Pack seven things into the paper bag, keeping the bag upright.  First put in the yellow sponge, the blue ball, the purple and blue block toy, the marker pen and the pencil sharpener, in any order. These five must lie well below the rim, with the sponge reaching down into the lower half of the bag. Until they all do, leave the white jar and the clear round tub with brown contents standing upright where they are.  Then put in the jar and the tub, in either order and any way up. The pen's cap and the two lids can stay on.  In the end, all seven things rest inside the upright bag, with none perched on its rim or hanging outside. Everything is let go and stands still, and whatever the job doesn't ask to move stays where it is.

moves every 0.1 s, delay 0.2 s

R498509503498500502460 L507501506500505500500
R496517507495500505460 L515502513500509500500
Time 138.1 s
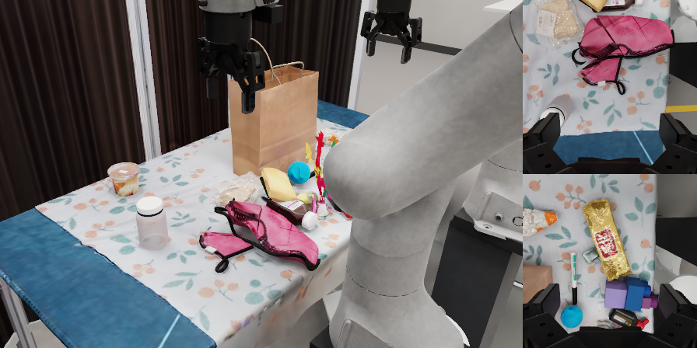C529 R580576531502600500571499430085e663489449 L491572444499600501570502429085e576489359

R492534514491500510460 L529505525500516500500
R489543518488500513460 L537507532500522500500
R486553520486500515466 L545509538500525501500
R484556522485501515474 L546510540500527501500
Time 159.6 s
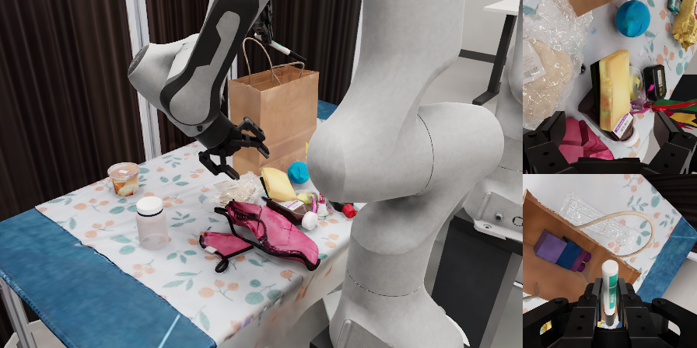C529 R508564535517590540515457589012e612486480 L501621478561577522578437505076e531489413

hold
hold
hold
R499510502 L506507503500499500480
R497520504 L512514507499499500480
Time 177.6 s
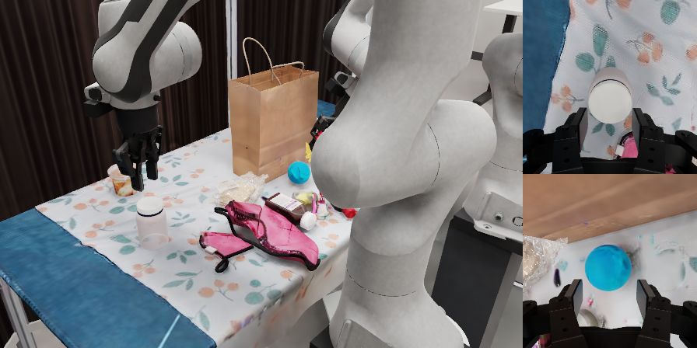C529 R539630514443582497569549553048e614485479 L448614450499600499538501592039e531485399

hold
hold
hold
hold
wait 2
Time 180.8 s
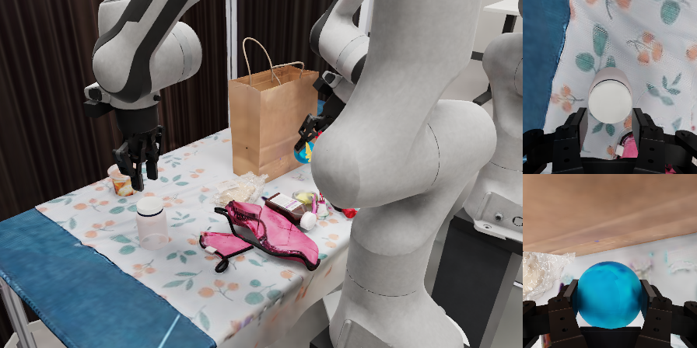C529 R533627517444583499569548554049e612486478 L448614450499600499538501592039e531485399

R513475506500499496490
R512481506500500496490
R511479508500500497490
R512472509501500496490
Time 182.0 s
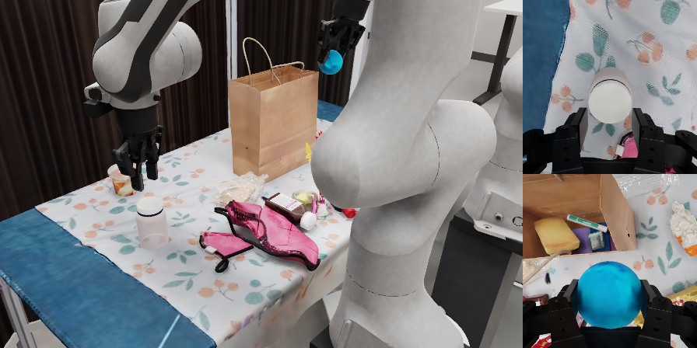C529 R545576536477597507577514562049e650483465 L448614450499600499538501592039e531485399

R443496499509497476490
R456505493507497481490
R464507491506498485490
R479504495503499490490
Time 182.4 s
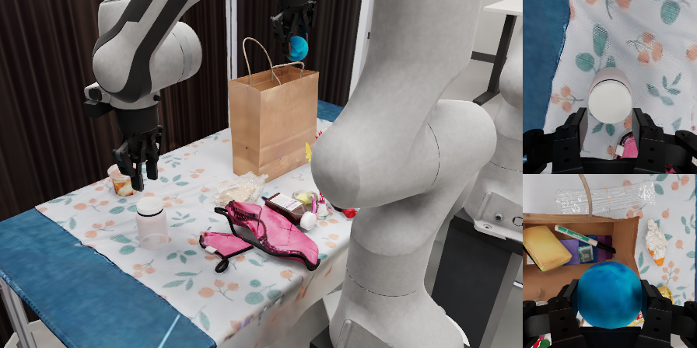C529 R523572537511597519571478567049e624483478 L448614450499600499538501592039e531485399

R486502496502500493490
R494500500
hold
hold
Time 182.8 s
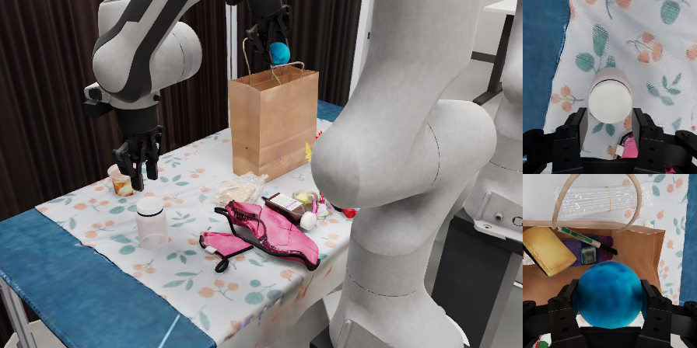C529 R514574534524594523566466567049e611487485 L448614450499600499538501592039e531485399

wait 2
R502509501500500501490
R502519502500500502490
R504534504
R505540506
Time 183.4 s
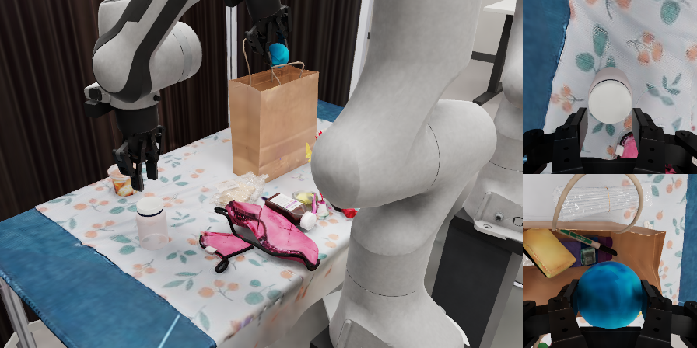C529 R514576535524594524566466567049e610487485 L448614450499600499538501592039e531485399

R505542507
R504541507
R505540507
R505541506
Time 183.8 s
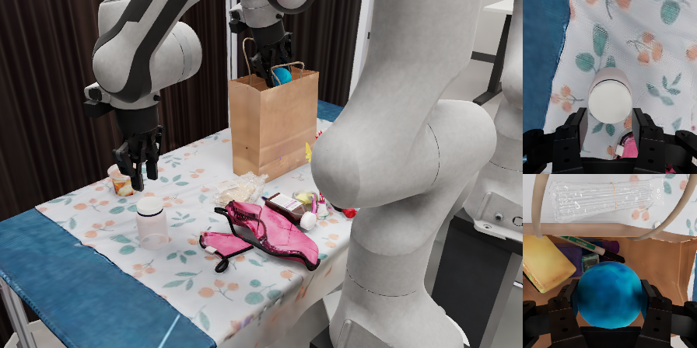C529 R516592537523594523567467567049e608489487 L448614450499600499538501592039e531485399

R505541506
R504540507
R502532507
R501526507
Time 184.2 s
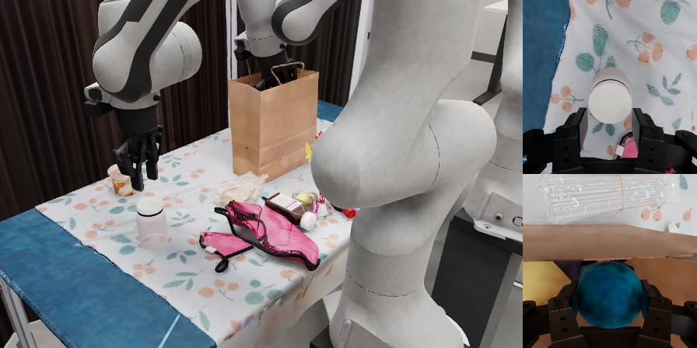C529 R519609539523594523567467567049e604491491 L448614450499600499538501592039e531485399

R500516505
R500512503
R499506501
R499503501
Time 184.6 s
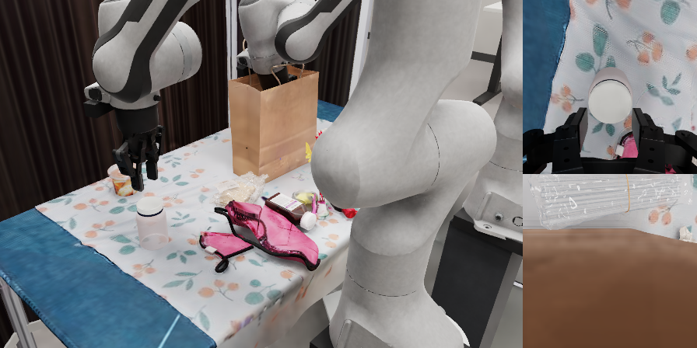C529 R520618541523594524567467567049e600494495 L448614450499600499538501592039e531485399

hold
hold
R500500500500500500518 L500501500500500499540
R500500500500500500518 L500501500500500499540
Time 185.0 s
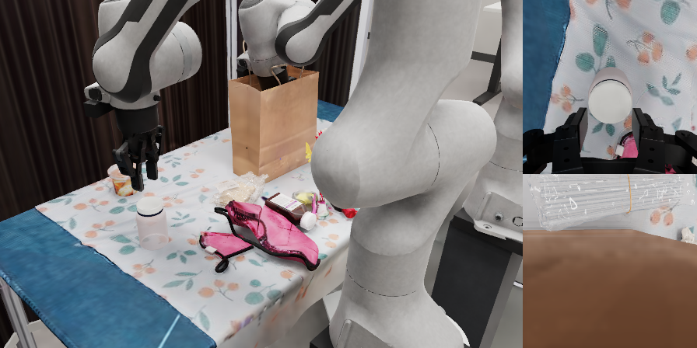C529 R520620542523594524567467567049e600495495 L448614450499600499538501592039e531485399

R500500500500500500518 L500508500501500500540
R500499500500500500513 L500515500501501500535
R499489498 L500524500500501500527
R498478496 L499526501500500500518
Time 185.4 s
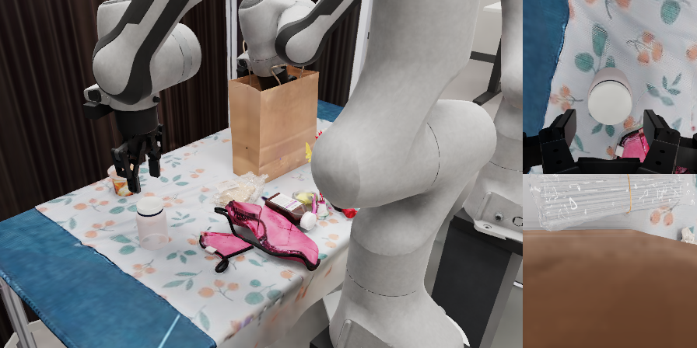C529 R520620542523594524567467567065e600494495 L448616450500600500538500592062e530485400

R496460492 L499525502500500500510
R494450490 L500524501
R493445490 L499520500
R494446490 L499516501
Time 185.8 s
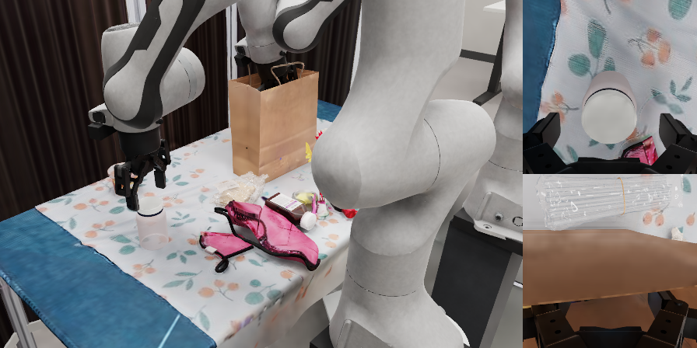C529 R518609540522594524567467567067e603492492 L448626450500600499539501592085e527488407

R494445490 L499510500
R493441490 L499507500
R517451504496501502500 L500504501
R541464518494502505500
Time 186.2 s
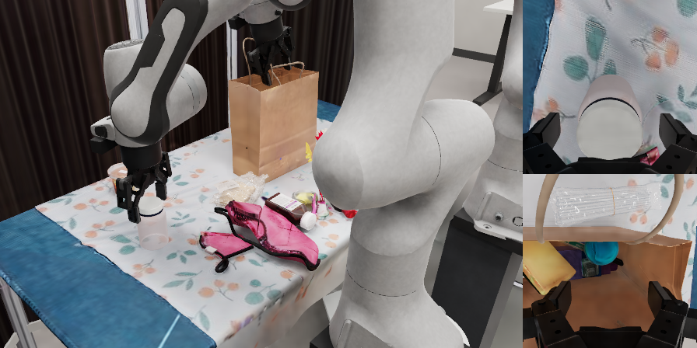C529 R515585537522594525567467567067e610488486 L448632450500600499539501592085e524491411

R563485530493501507500
R563495526494500507500
R561503520494499506500
R562505522494499507500
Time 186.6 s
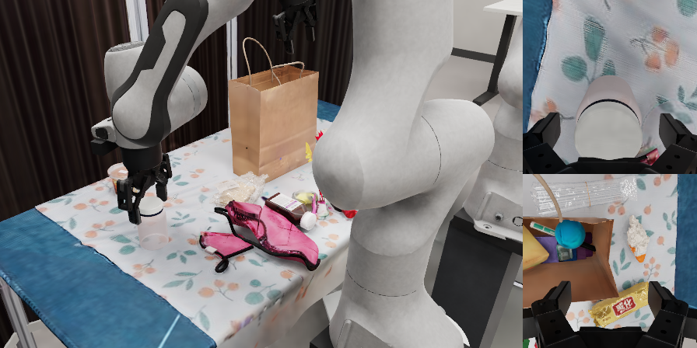C529 R532571546517597517570476567067e624483479 L448633450500600499539500592085e524491412

R564506522493499507500
R564507521494499506500
R559507519495499506500
R555507518495498506500
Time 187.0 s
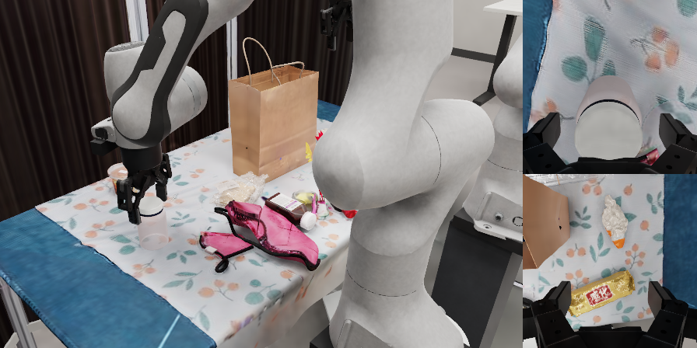C529 R559573556508599509572488569067e639481471 L448633450500600500539500592085e524491412

R545506514495498505500
R536504512496499503500
R521503506498499502500
R515502503
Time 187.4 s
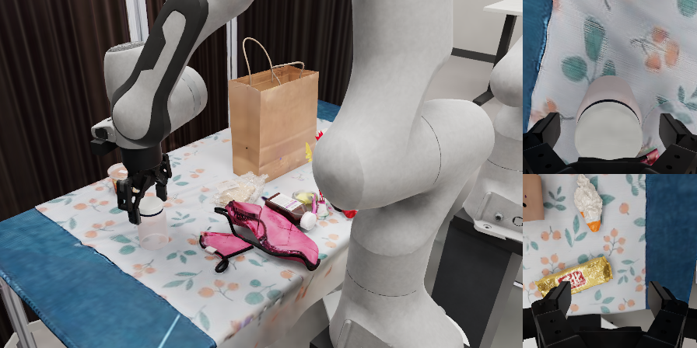C529 R581576564502600502571497570067e647482467 L448633450500600500539500592085e524491412

R506501500
hold
hold
hold
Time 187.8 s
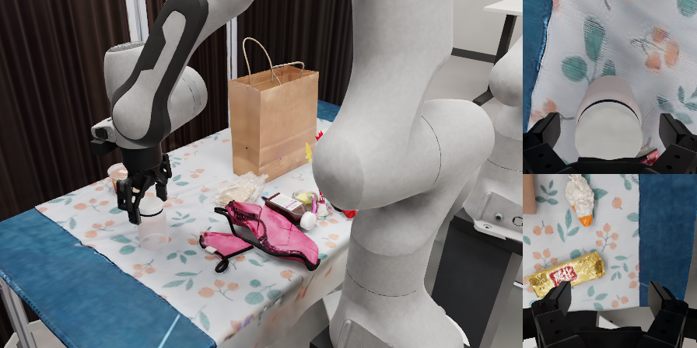C529 R586576565500600501571499571067e648482467 L448633450500600500539500592085e524491412

L500499500500500500460
L500499500500500500460
L500499499500500500460
L500499499500500500460
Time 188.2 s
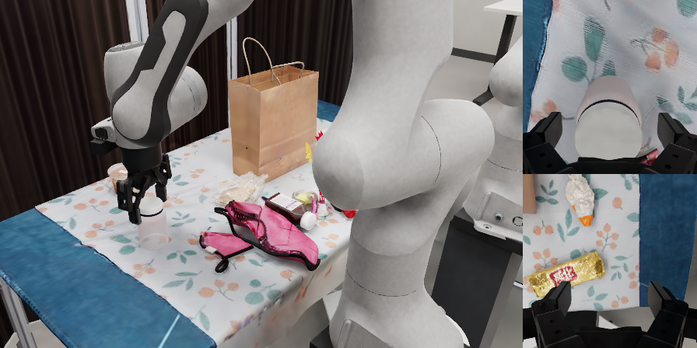C529 R586576565500600501571499571067e648482467 L448633450500600500539500592078e524491412

L500499499500500500460
L501499500500500500460
L501487500500500500460
L500475500500500500460
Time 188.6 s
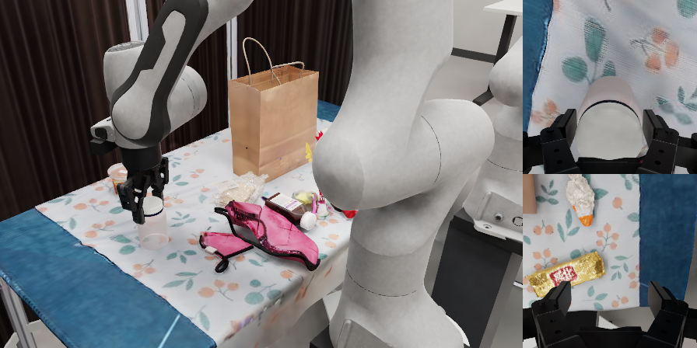C529 R586576565500600501571499571067e648482467 L448633450500600500539500592057e524491411

L507456509501501500490
L514447518501502499490
L523443531501504499490
L525445536501505499490
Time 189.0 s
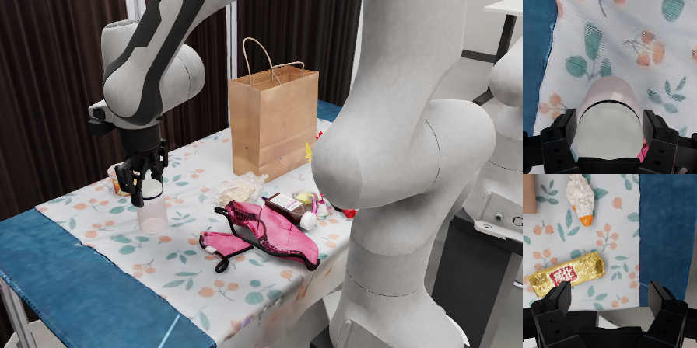C529 R586576565500600501571499571067e648482467 L449620453500600501540499591057e529487404

L527448540501505499490
L528450541501506499490
L528451541502506500490
L529452542502505499490
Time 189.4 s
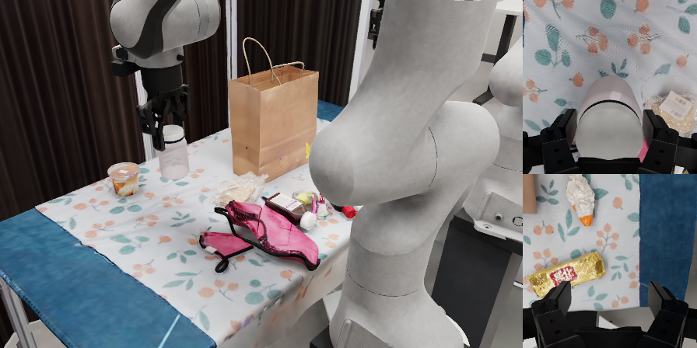C529 R586576565500600501571499571067e648482467 L460597469502600503548496588057e537483393

L532453543502506499490
L532454545502506498490
L534458547502506498490
L535462548502506498490
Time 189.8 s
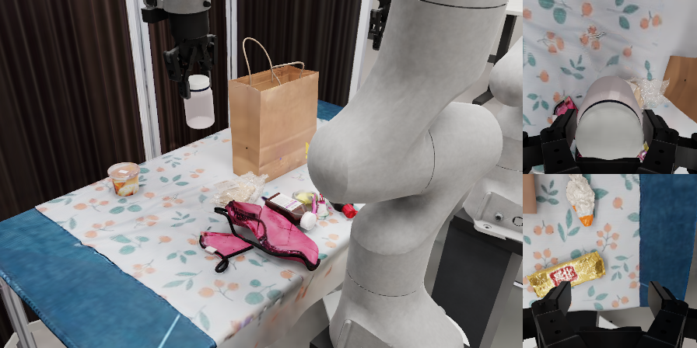C529 R586576565500600501571499571067e648482467 L473577487503600507556493583057e541482391

L538470552503506498490
L541476553503506497490
L543486550503505496490
L543493548503505496490
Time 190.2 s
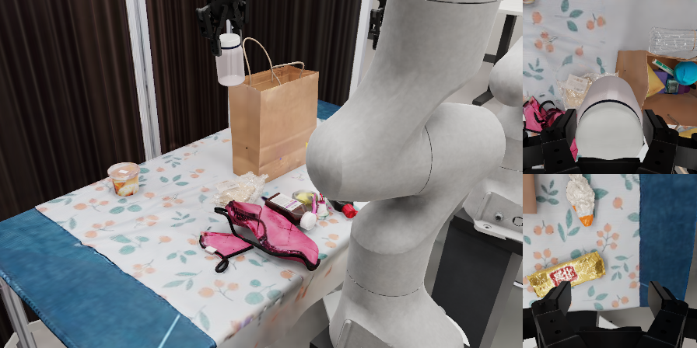C529 R586576565500600501571499571067e648482467 L486563505506599510563488577057e542482395

L537501539502504496490
L530504532502503497490
L518503520501502498490
L513502514501501498490
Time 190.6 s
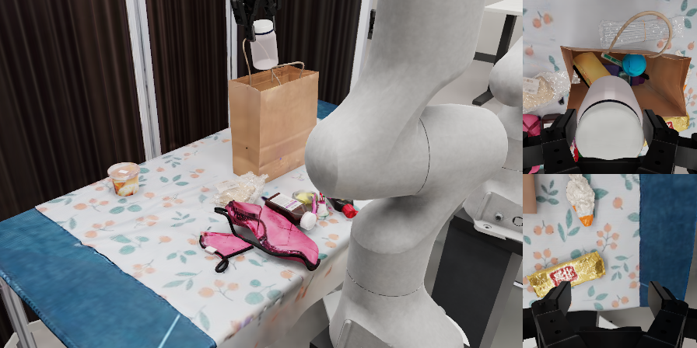C529 R586576565500600501571499571067e648482467 L506560526512598514568482571057e542485405

L506500506
L502500502
hold
hold
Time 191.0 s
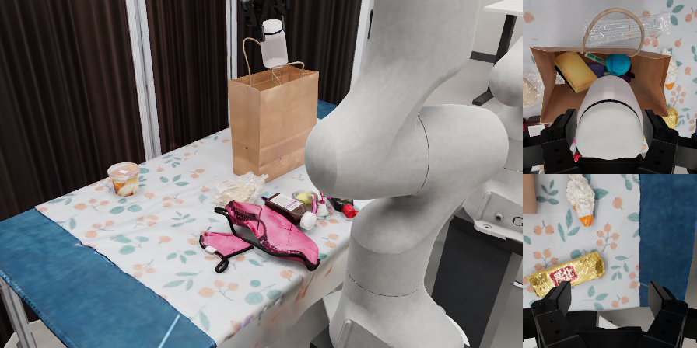C529 R586576565500600501571499571067e648482467 L510561530515598515569479570057e542486409

L503505504494500507490
L505510507488500513490
L511516515479500521490
L511519517475499525490
L503528510481499520490
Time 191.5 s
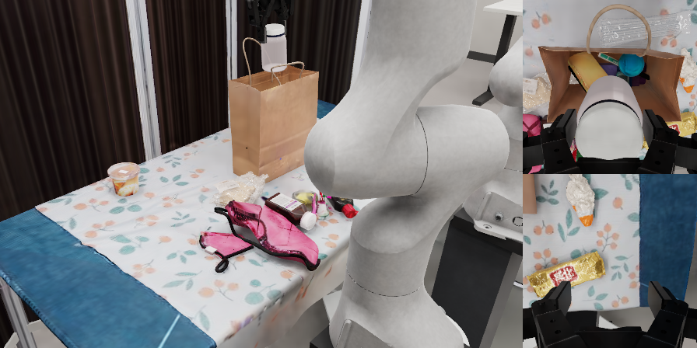C529 R586576565500600501571499571067e648482467 L512564531502600502571497571057e543488415

L498536503489499512490
L485542491496499504490
L485542492
L489544493
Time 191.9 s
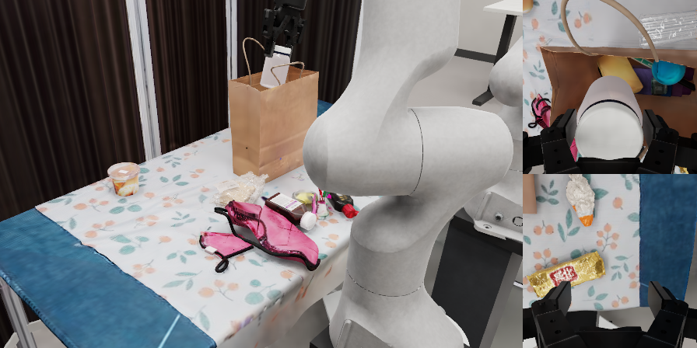C529 R586576565500600501571499571067e648482467 L513577534478595478567531568057e545496431

L488544492
L488536496
L490529498
L493517500
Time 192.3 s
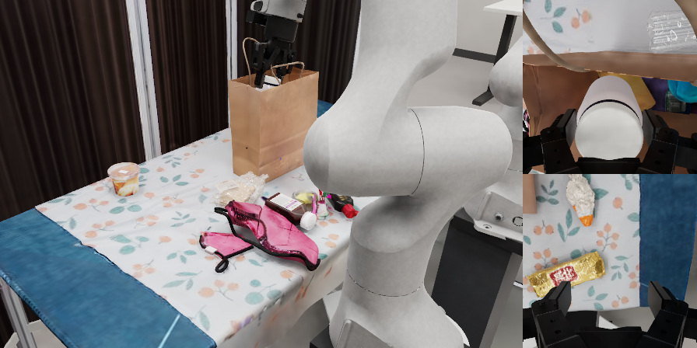C529 R586576565500600501571499571067e648482467 L508595530478595478567531568057e544497432

L495512500
L498506501
L499502501
hold
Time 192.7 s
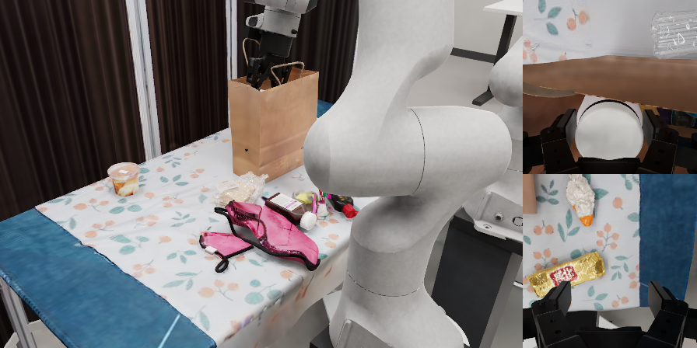C529 R586576565500600501571499571067e648482467 L505602529478595478567531568056e543499434

hold
L500500500500500500518
L500500500500500500518
L500499500500500500518
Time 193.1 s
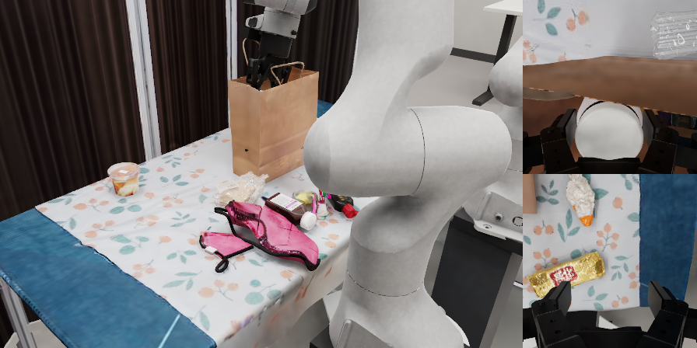C529 R586576565500600501571499571067e648482467 L505603530478595478567531568056e543499434

L500499500500500500513
L502488503500500500505
L505477505
L510458509
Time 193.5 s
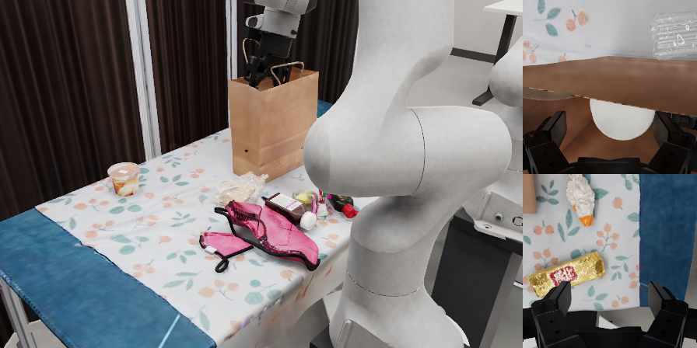C529 R586576565500600501571499571067e648482467 L505602530478595478567531568075e543499434

L514448511
L501446499501502497500
L487451486502503495500
L461474467504503493500
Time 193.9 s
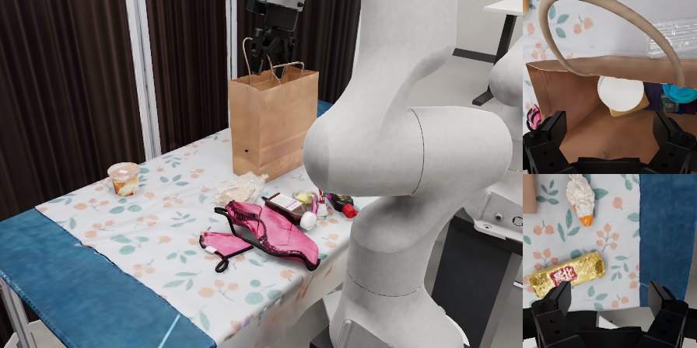C529 R586576565500600501571499571067e648482467 L508587533478595479566531568075e544497432

L447493460505503492500
L439514464506501493500
L438519472506500494500
L441525481505500495500
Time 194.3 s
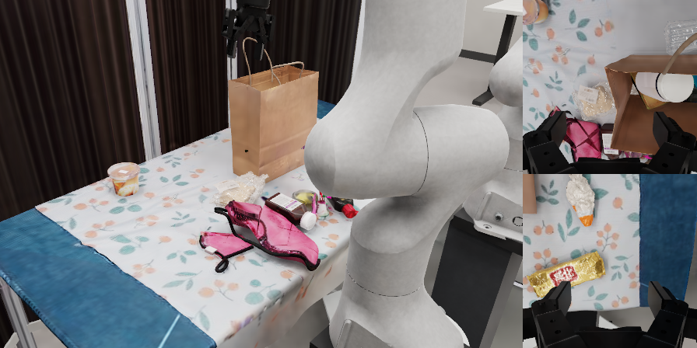C529 R586576565500600501571499571067e648482467 L491574520486598485572521566075e540490420

L442530484505499496500
L444533489504499497500
L449533492504499497500
L454532495503498497500
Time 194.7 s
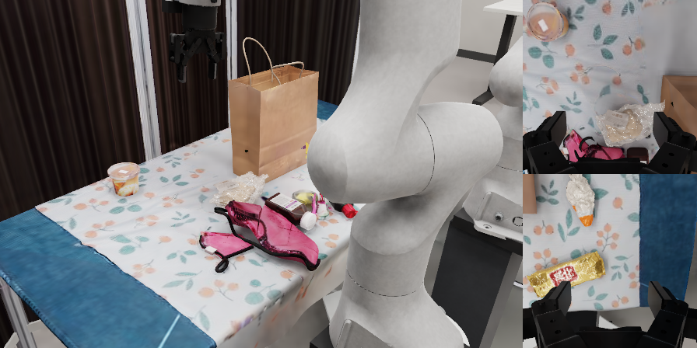C529 R586576565500600501571499571067e648482467 L465585510492599492572511569075e533491418

L454532494503498497500
L455534495503499498500
L455534496503498498500
L457537496502498498500
